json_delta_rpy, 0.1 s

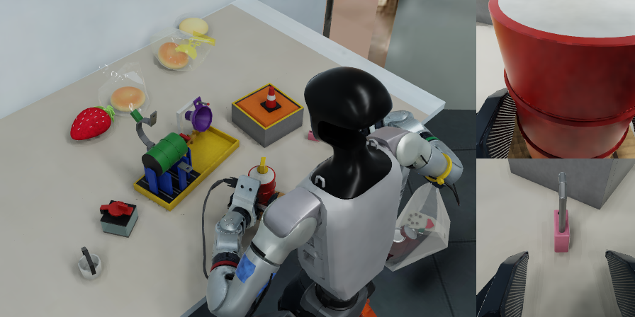R 243 -284 41, 78 50 -38, 54 -84 -1, 49. L 214 4 50, 33 -92 -21, -94 -34 2, 65. Camera -424 649 1089, 52 -47 -72, -67 -74 0

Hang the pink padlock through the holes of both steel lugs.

{"right": {"position": {"x": 10.7, "y": 7.2, "z": -8.6}, "grip": 0.46}, "left": {"position": {"x": -0.9, "y": 0.0, "z": -1.6}, "rotation": {"roll": 0.2, "pitch": 0.4, "yaw": -0.1}, "grip": 1.00}}
